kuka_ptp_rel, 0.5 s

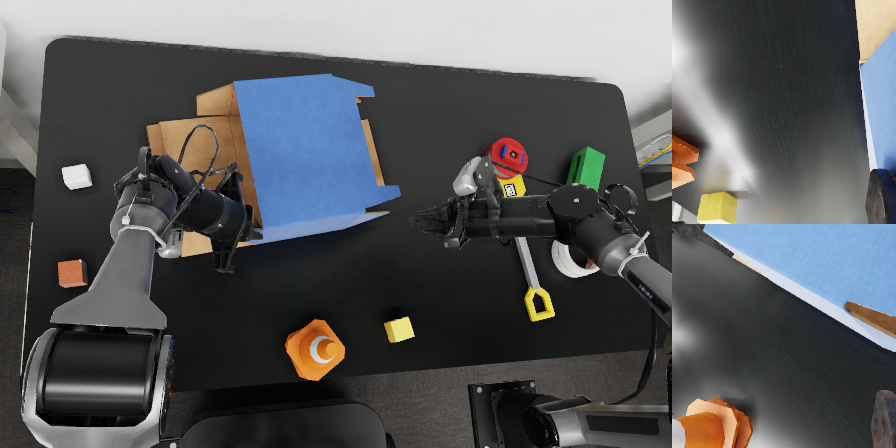R joints 3 98 -52 62 52 -71, 319 -132 158, 16 72 -67, 59 -62 -52, 0. L joints -9 115 -68 -46 58 -62, 333 112 86, -10 -57 -82, 98 -17 1, 3. Camera 163 197 850, 22 -27 -94, -12 -96 25

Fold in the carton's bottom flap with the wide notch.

R: PTP_REL {A1 2.86, A2 11.76, A3 -12.19, A4 -0.13, A5 -0.18, A6 0.75}
L: PTP_REL {A1 -0.01, A2 -1.32, A3 2.14, A4 -1.92, A5 -2.24, A6 -1.78}
L: GRIP(0.0)
